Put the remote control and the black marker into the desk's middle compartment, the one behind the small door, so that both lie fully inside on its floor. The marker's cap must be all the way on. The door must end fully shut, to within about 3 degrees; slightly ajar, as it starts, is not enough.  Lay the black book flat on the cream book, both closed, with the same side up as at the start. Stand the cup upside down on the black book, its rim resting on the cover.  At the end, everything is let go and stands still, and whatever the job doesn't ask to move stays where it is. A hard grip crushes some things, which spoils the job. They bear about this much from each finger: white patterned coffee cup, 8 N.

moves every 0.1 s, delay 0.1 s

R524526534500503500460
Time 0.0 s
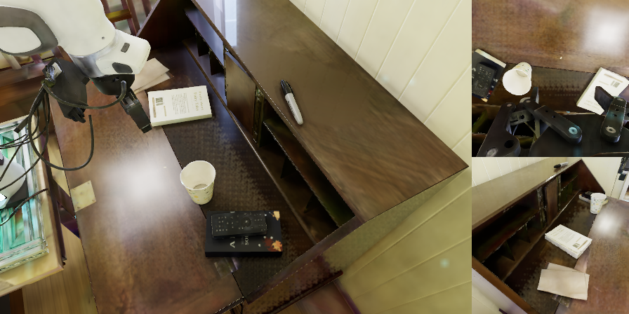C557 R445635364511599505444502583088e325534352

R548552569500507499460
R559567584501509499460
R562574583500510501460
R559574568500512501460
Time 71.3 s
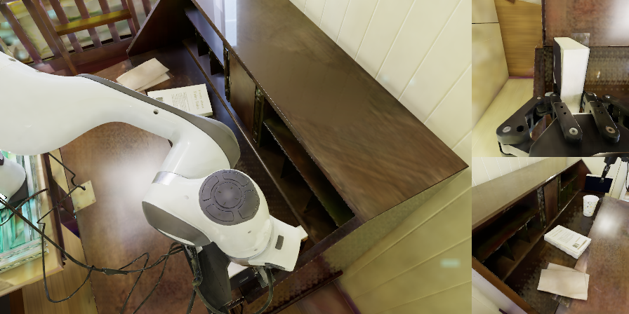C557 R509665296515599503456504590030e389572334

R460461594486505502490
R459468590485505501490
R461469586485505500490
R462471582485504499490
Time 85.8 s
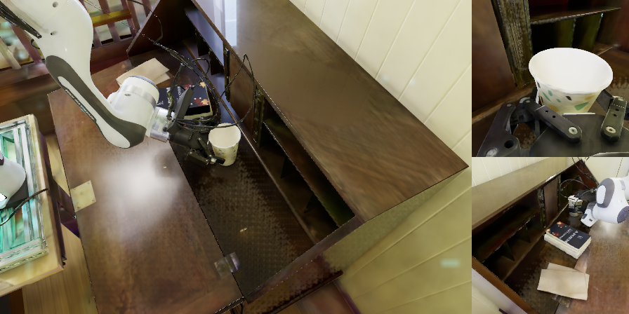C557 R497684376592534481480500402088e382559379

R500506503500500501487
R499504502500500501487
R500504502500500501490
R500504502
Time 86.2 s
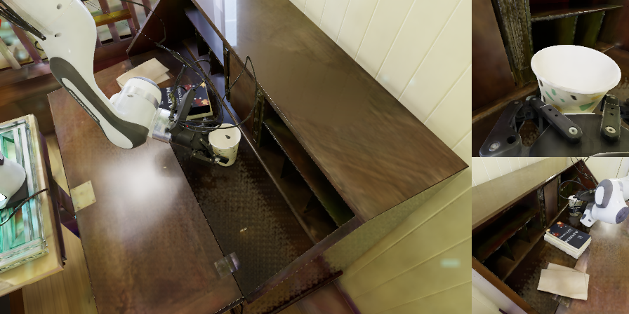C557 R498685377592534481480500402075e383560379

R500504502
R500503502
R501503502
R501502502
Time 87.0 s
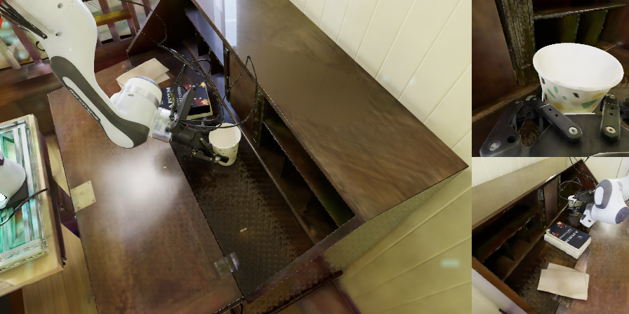C557 R498686378592535482481500402075e382560380

R490369510
R470377532499504499500
R447406552500506499500
R427454559498513499500
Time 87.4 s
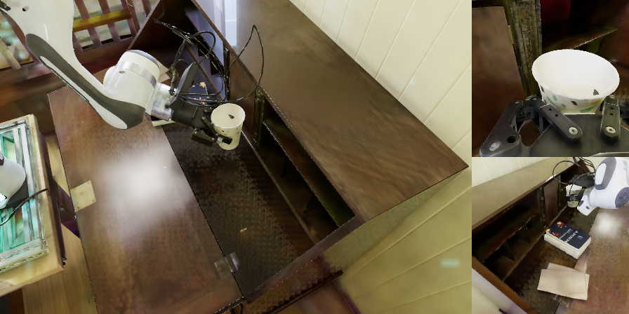C557 R499662383592534479477501403075e373551378

R422492557496520499500
R428507550493528498500
R434510546491532497500
R440509544491534497500
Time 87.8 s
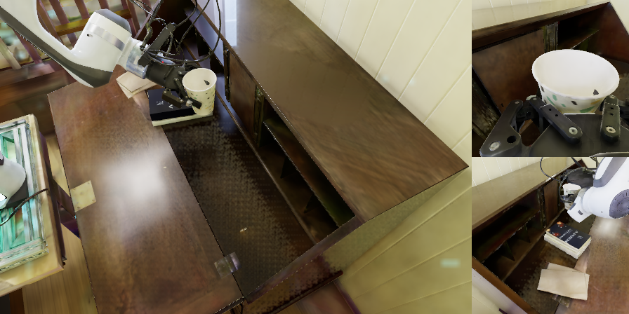C557 R479656404586534461458504410075e361545383

R447509546491534498500
R452508547492534498500
R455508549492534498500
R467507537493527499500
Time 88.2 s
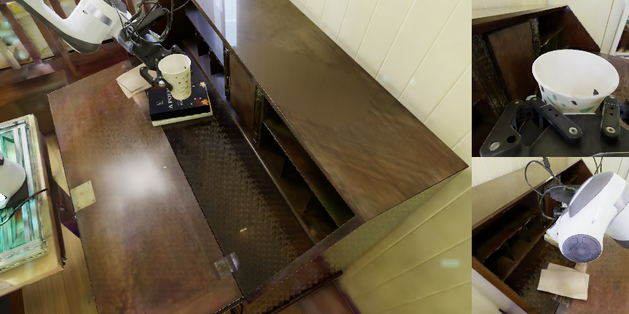C557 R460658420569529434431503428075e361553398

R478506525493521500500
R491503509494513501500
R497499498495509502500
R499495493495506502500
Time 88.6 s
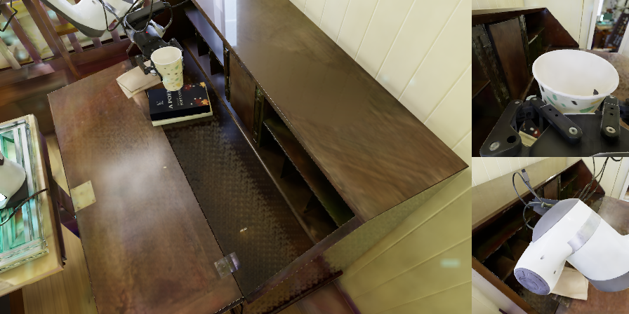C557 R454661430558526423419503441075e364563409

R497492491496505503500
R496492491496504503500
R495492491496504503500
R496494493497503502500
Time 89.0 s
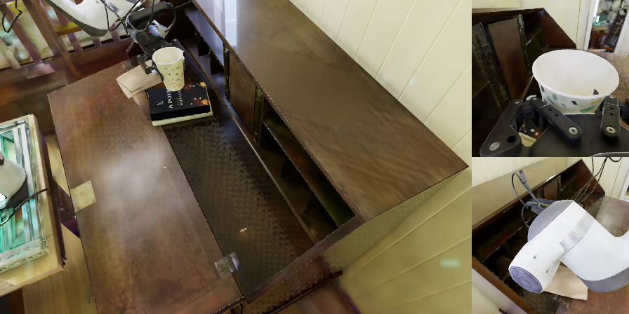C557 R454661430555526421418502443075e365564410

R497496495
R498498498
hold
hold
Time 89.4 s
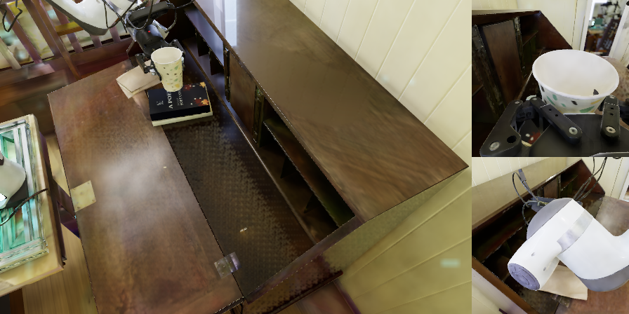C557 R453660428553525419416499445075e366564410

hold
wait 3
R503495496512505480500
R506490492523511461500
R508486488533516445500
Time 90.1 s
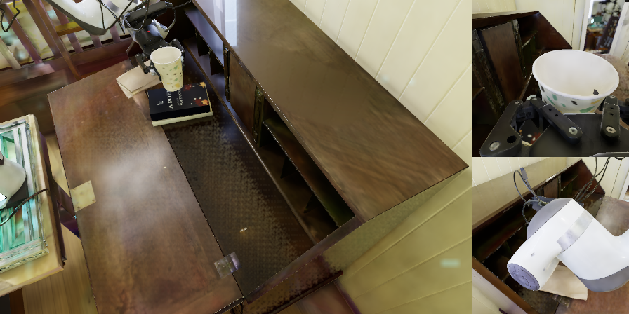C557 R453660428553525419415509448075e366564410

R510483486537518437500
R509483487537517438500
R507485489536515440500
R506491491535514442500
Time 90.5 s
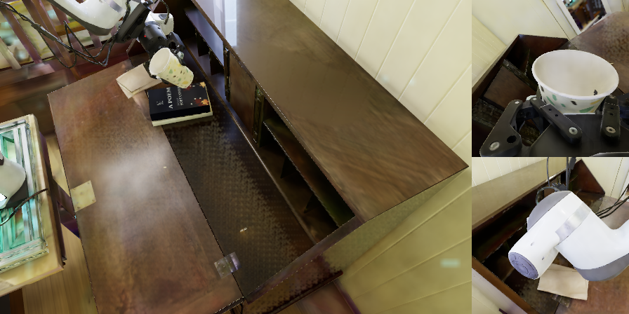C557 R456656424551522417432569477075e366564409

R505496491534513443500
R505501490534512444500
R506505490534512444500
R506510489537512441500
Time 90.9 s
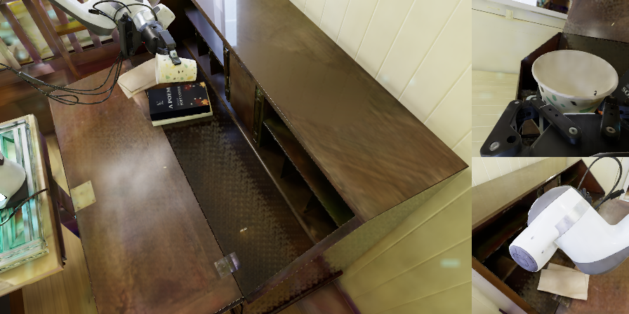C557 R458654422551520416482598512075e365563409

R507512489538512440500
R505512492529509454500e492500506
R504513493527508457500e492501507
R503514495526508458500
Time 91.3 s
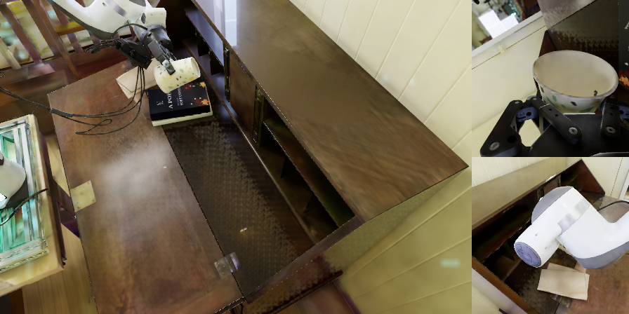C557 R460655418551520416537583542075e365563409

R502517496528508456500
R503519496528508455500
R503520495528508455500
R504520495528509455500
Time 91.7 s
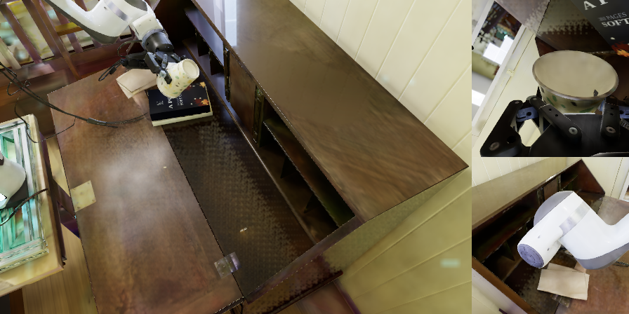C557 R461658417551520416571545554075e364565411

R503521495525508460500
R503521496523506465500
R501520500512502482500
R499520503503499497500
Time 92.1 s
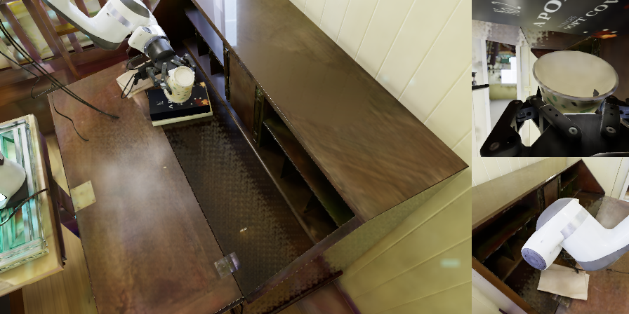C557 R462663416551519416585501552075e364567413

R496517507499498503500
R494514511499497503500
R494512513499498502500
R494511514
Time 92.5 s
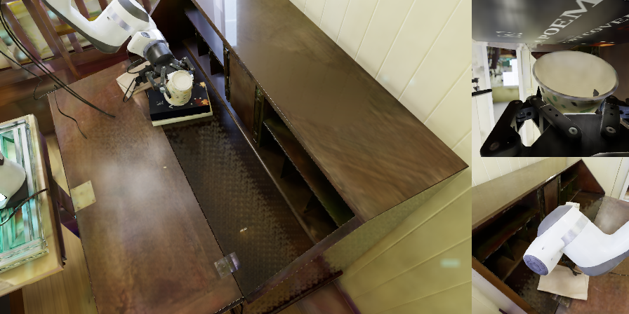C557 R460666417552519417585499552075e364568415

R496510512
R497508509
R500505505
R502503502e495504507
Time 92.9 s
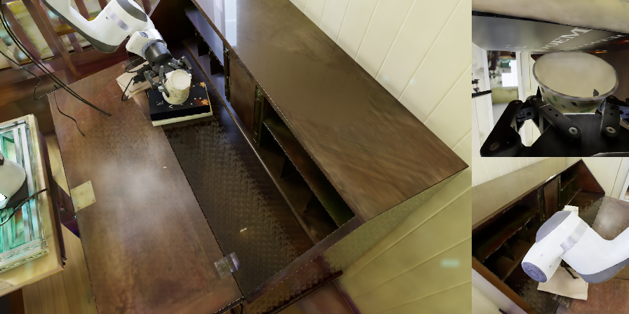C557 R458668420552520417585500553075e364569416

R502502501499499500513e495503506
R502502501499499501513
R502503502499498501510
R503504501
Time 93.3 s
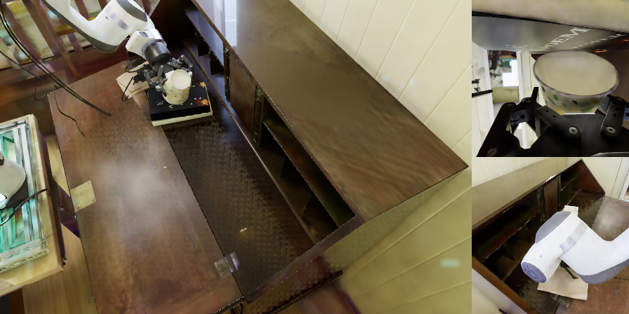C557 R458668420552520417585499553087e363570417

R503504501
R503504501
R501503501
R501502500
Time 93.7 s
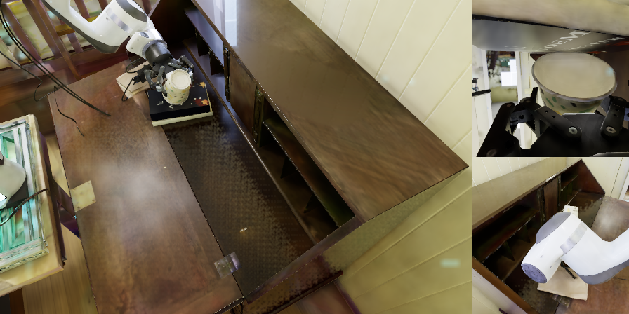C557 R459669420553520417584500554088e363570417

hold
hold
hold
R488482518
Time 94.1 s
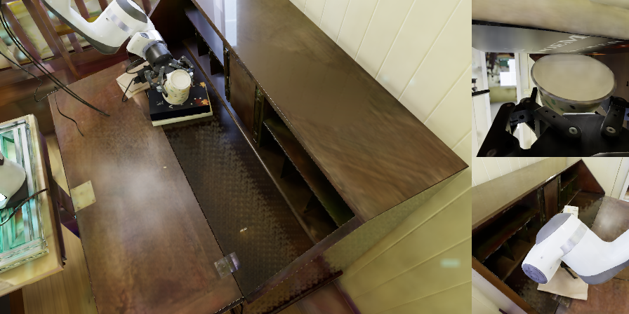C557 R459669420553520418584501554088e362570418

R476464536
R469445546
R465430548
R471437534
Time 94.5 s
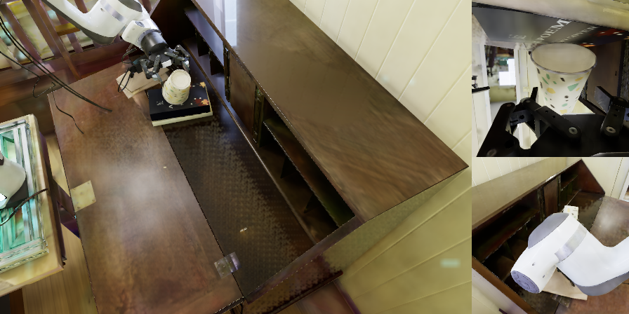C557 R454662430554520418583501555088e359569418

R480449520
R489468505
R495483497
R496491494
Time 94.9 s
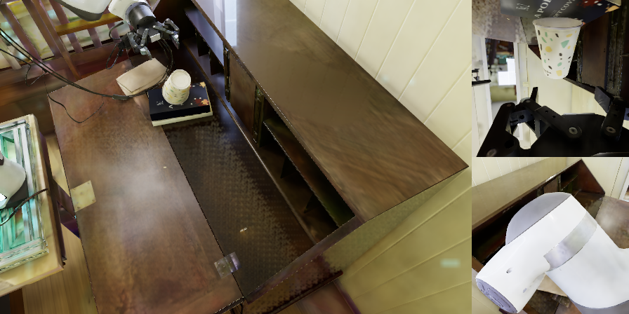C557 R449648439555521419583500556088e354564417

R496494494
R496494494
R496494494
R497495496
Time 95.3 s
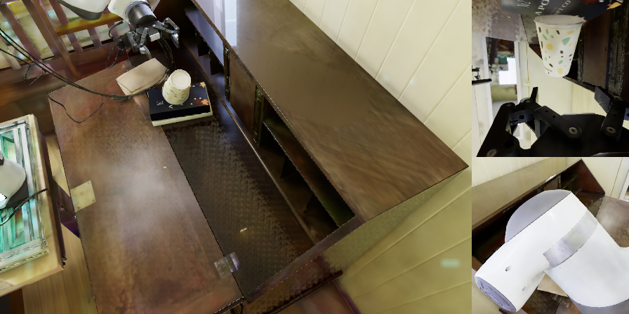C557 R449647438554520418583501555088e354564417

R498496498
R499497499
R499497500
R500498500
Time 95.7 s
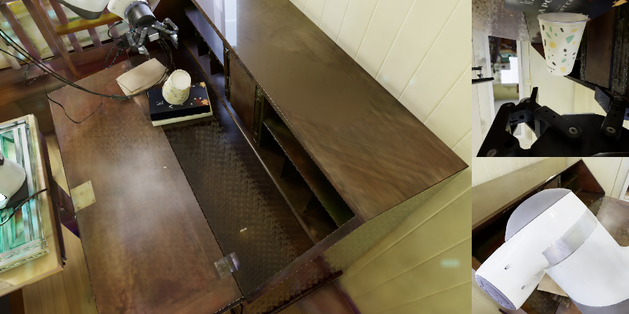C557 R448647437553520417584501554088e354564416

hold
hold
hold
hold
R514491478516498511460
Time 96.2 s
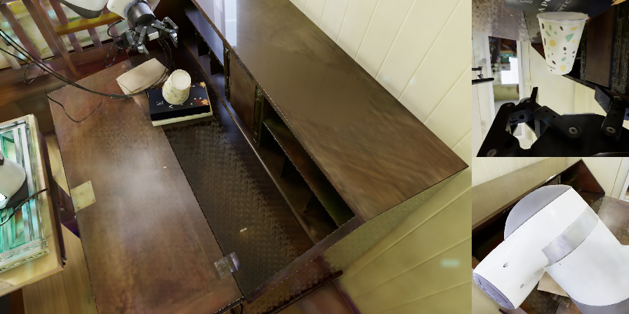C557 R448646437553520417584501554088e354562415

R527481457532496522460
R533478447540495527460
R530474442542495527460
R521486448540495525460
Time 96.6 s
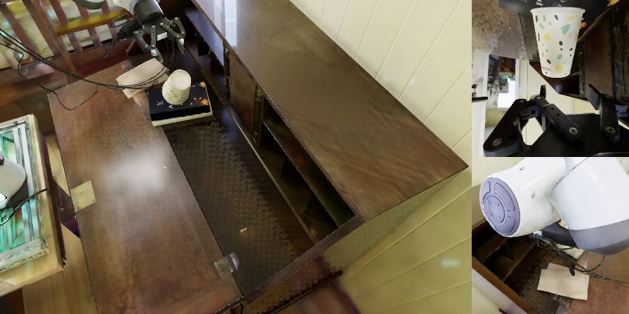C557 R457644428548548426583502555062e356553402

R513504458537495523463
R512522466534496522472
R515532470531497522481
R517536475527498519491
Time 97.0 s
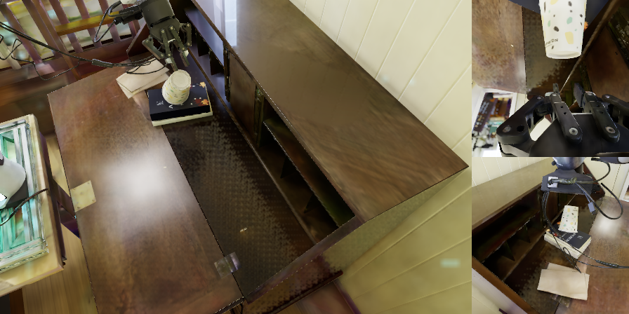C557 R464642413533582452582501558025e353541380

R518535479524499516500
R513535491515499509500
R508536502508499504500
R502537511502498500500
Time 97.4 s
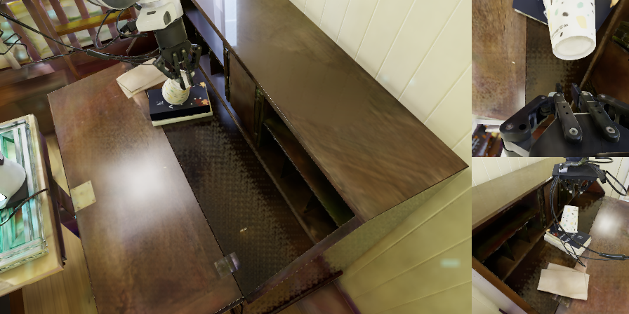C557 R467650405518594472582501558021e356541376

R499537516499499498500
R498528517
R498519515
R499508514
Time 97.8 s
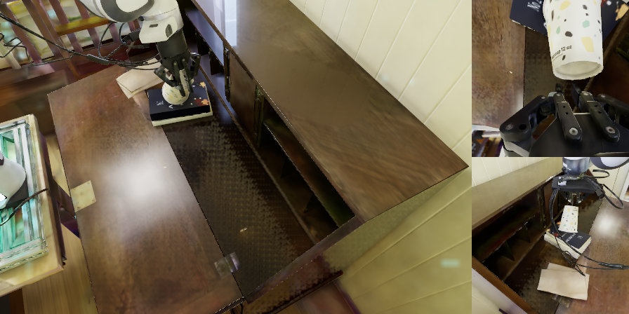C557 R464659409518595473581502559021e358543378

R499502513
R499498512
R498496512
R497495511
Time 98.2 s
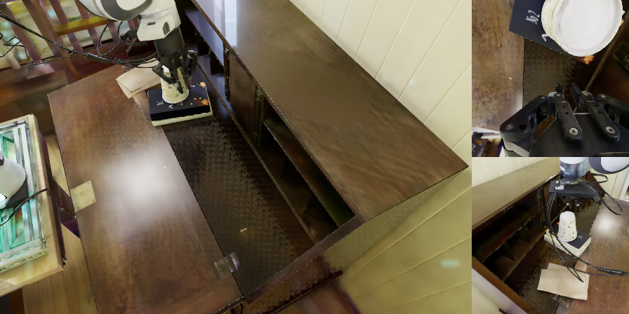C557 R462660414518595473581501559021e358543380

R496493510
R495493510
R493494509
R494490507
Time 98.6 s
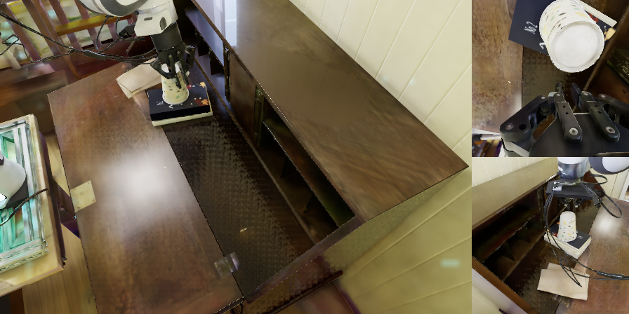C557 R461659418519595474580500560021e357543380

R495487505
R500473498
R504461493498501499500
R504457495496503498500
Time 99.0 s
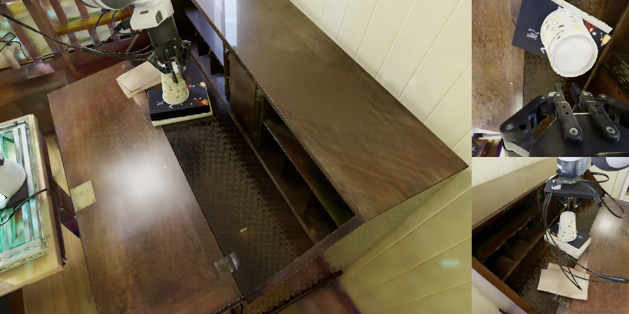C557 R459656420519595474580500559021e355542379

R501458499495504497500
R492468513491507495500
R484478526487511493500
R475489540483515491510
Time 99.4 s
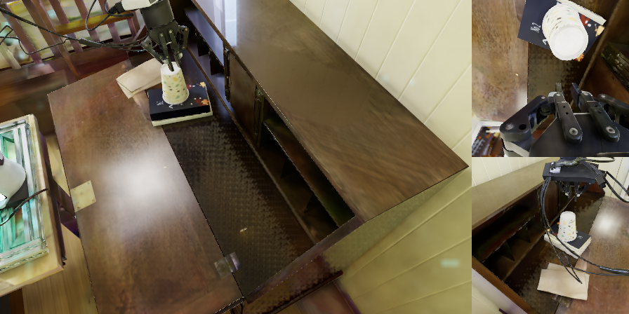C557 R457644420520593470583501556021e352540378

R471496549480518489510
R474505552479519488507
R478513552479520489500
R483521550479520490500
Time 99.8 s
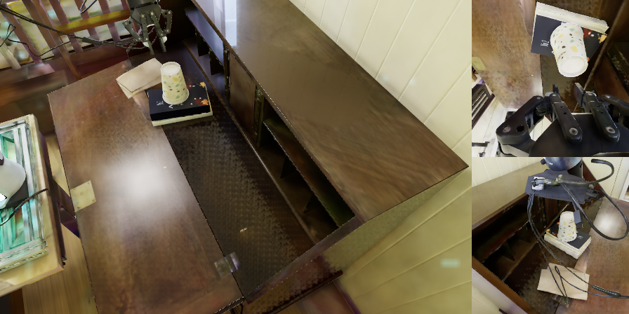C557 R443642433520585451591502542031e351543386

R486527548479520490500
R495525539483516492500
R501521531487512494500
R507513520492508496500
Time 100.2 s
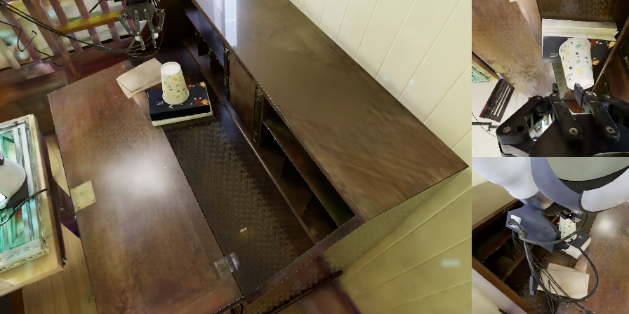C557 R435648445516573434596502527031e355552402

R509506512496506497500
R508501508498504498500
R506500506499503498500
R505501505499503498500
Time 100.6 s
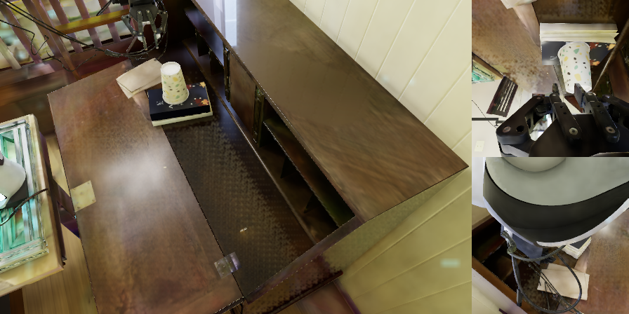C557 R436650448515570430597502523031e358557408

R505502504
R504504504
R503504504
R501503503
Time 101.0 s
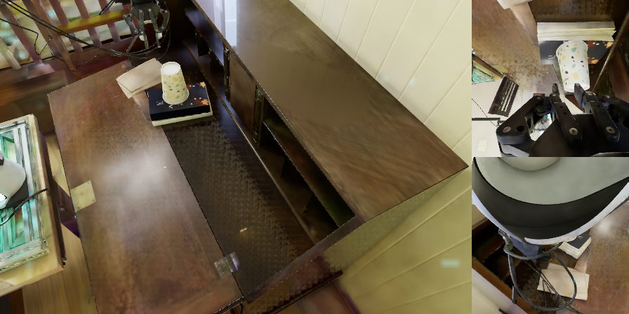C557 R437649448515569430598501521031e358559409

R499501502
R498499501
R499498500
R499498499
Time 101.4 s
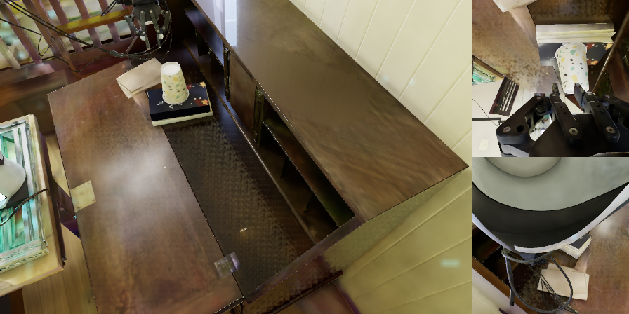C557 R437650449515569429598500520031e359560411

R500499498
R499499498
R499499498
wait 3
R512528502
R525557506498500500500
R531570507
R534575508497500499500
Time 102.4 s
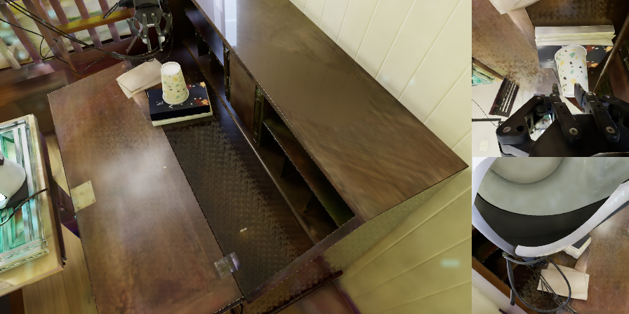C557 R439655449514569429598501520031e360563412

R529563505
R523549503
R517533499
R513522494
